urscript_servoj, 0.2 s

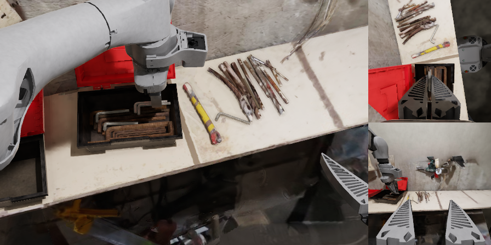R joints -128 3 9 -164 5 -16 7, 342 -259 220, 94 1 -34, 1 -100 1, 119. L joints -38 14 106 -68 -21 46 -61, 599 43 78, 9 -1 -100, -99 10 -9, 9. Camera 64 83 874, 51 -9 -86, -18 -98 0
servoj([-2.2350, 0.0587, 0.1578, -2.8682, 0.0915, -0.2795, 0.1157]) # right
rq_move(3) # right
servoj([-0.6610, 0.2357, 1.8534, -1.1782, -0.3714, 0.7968, -1.0719]) # left
rq_move(237) # left

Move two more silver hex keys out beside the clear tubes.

servoj([-0.7123, 0.2012, 1.8592, -1.2704, -0.3506, 0.7595, -1.0934]) # left
rq_move(251) # left
